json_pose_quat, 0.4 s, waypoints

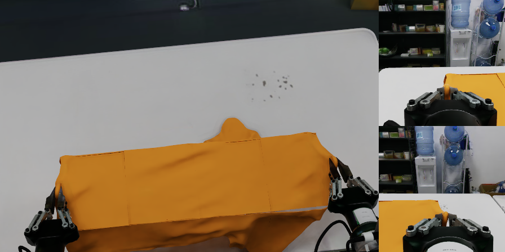R 475 -351 180, 94 1 -33, 0 -100 -1, 12. L 481 195 179, 94 -2 -34, -2 -100 0, 10. Camera 99 -14 1076, 48 -6 -87, -12 -99 0
{"right": {"position": [0.475, -0.351, 0.180], "rotation": [0.005, -0.816, 0.003, -0.578], "gripper": 0.012}, "left": {"position": [0.481, 0.195, 0.179], "rotation": [0.007, 0.818, -0.006, 0.575], "gripper": 0.010}}

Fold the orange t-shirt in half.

{"right": {"position": [0.428, -0.355, 0.266], "rotation": [-0.005, -0.773, 0.012, -0.634], "gripper": 0.000}, "left": {"position": [0.441, 0.199, 0.266], "rotation": [0.010, 0.773, -0.010, 0.635], "gripper": 0.000}}
